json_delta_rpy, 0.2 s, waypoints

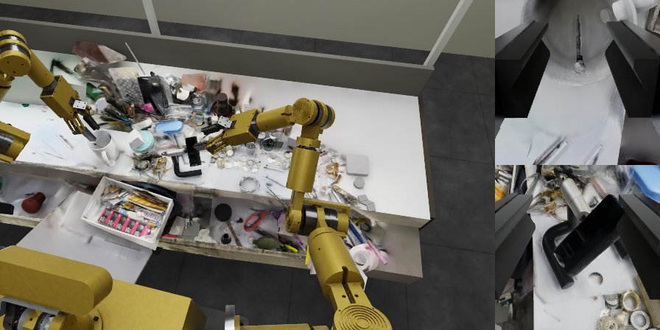R 517 12 212, 6 76 -64, 100 -7 1, 47. L 505 396 140, 3 -16 -99, -98 -19 0, 33. Camera -43 -263 1099, 49 11 -87, 23 -97 0

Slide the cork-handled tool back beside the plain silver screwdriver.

{"right": {"rotation": {"roll": -0.1, "pitch": 0.1, "yaw": 0.0}}, "left": {"position": {"x": 0.8, "y": 0.4, "z": 8.6}, "rotation": {"roll": 0.0, "pitch": -0.1, "yaw": -0.2}, "grip": 0.38}}
